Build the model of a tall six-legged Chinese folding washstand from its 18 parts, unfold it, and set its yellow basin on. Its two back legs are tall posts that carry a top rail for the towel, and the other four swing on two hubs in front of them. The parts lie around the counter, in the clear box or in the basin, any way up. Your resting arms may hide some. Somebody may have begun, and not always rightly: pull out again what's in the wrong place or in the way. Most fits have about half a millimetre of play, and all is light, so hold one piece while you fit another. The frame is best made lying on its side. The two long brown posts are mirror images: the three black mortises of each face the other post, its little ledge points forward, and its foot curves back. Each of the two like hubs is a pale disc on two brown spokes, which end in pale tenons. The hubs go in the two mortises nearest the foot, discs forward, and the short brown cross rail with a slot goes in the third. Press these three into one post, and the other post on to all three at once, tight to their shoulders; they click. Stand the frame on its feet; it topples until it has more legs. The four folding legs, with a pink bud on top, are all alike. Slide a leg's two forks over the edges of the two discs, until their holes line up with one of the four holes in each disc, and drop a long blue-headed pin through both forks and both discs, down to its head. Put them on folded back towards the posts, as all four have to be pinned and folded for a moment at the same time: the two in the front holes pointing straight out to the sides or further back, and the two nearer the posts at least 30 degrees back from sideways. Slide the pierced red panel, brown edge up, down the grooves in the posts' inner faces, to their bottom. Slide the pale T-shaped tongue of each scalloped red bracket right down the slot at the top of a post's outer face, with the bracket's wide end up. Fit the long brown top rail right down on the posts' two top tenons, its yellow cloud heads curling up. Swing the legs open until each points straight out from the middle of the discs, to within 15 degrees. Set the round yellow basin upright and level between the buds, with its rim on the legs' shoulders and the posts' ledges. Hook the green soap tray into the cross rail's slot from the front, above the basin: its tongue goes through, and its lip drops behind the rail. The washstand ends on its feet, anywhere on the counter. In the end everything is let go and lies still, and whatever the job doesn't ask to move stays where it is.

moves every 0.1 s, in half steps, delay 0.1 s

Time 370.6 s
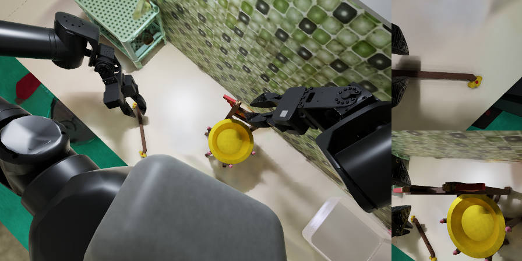C581 R536634283460588525448500415025e591559193 L445699295514588454402504478029e381582301

L488512505495508504500
L498504504
hold
hold
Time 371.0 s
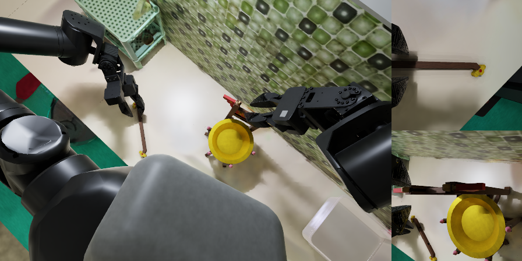C581 R536634283460588525448500415025e591559193 L443701295509586450401501483029e384585304

hold
L503510497
L503520492
L503532485
L500540479
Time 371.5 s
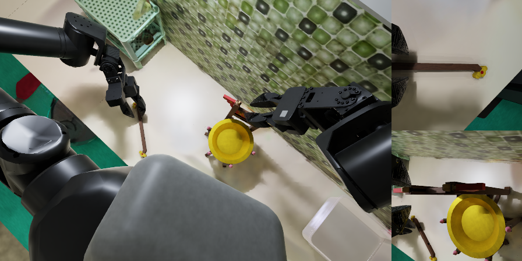C581 R536634283460588525448500415025e591559193 L444703295510587451401501483029e385586305

L500536479
L501532480
L501524486
L500516487
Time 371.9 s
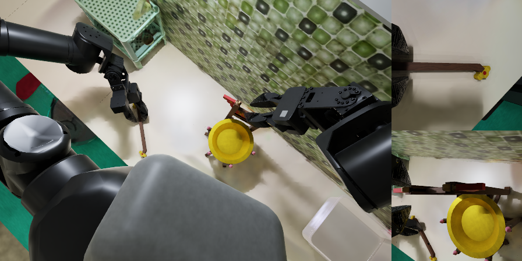C581 R536634283460588525448500415025e591559193 L444710291510587451401501483029e387589307

L498508494
L499504498
L499502498
hold
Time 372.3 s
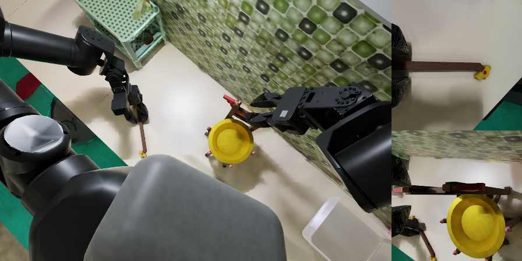C581 R536634283460588525448500415025e591559193 L444712291509587451401501483029e387590307

hold
L499500498500500500471
L499500498500500500471
L502500499500500500480
